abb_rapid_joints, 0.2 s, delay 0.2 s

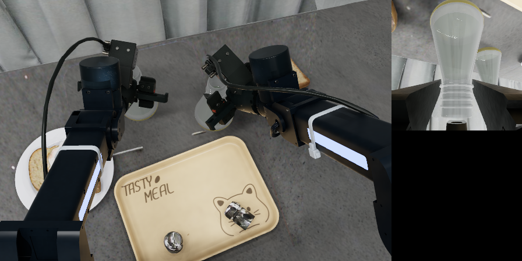R joints 7 132 83 5 -19 -16, 563 -132 125, 65 38 -66, -50 87 1, 43. L joints -19 154 122 -6 7 8, 644 18 111, 69 -35 -64, 47 88 1, 43. Camera 186 25 839, 39 -12 -91, -29 -96 0
T_ROB_R: MoveAbsJ [6.9,132.2,83.3,4.8,-18.6,-15.5], vmax, fine, tool0;
T_ROB_R: g_MoveTo 43.1;
T_ROB_L: MoveAbsJ [-18.9,153.9,122.2,-5.7,7.1,7.9], vmax, fine, tool0;
T_ROB_L: g_MoveTo 43.1;

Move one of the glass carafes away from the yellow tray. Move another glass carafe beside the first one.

T_ROB_R: MoveAbsJ [6.9,131.5,83.2,5.3,-19.0,-15.3], vmax, fine, tool0;
T_ROB_R: g_MoveTo 0.0;
T_ROB_L: g_MoveTo 0.0;
